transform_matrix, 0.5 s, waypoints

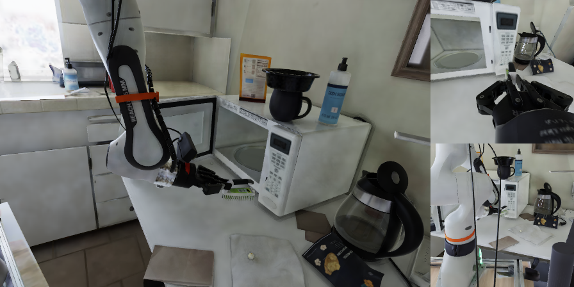R 580 -111 140, 80 -51 -32, -54 -84 2, 20. Camera 66 -495 542, 70 60 -39, 68 -73 8
matrix: 0.275 -0.537 0.798 0.580 -0.155 -0.844 -0.514 -0.111 0.949 0.018 -0.315 0.140; gripper: 0.020

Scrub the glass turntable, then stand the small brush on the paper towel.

matrix: 0.187 -0.749 0.636 0.504 -0.201 -0.663 -0.721 -0.235 0.961 0.007 -0.275 0.151; gripper: 0.000
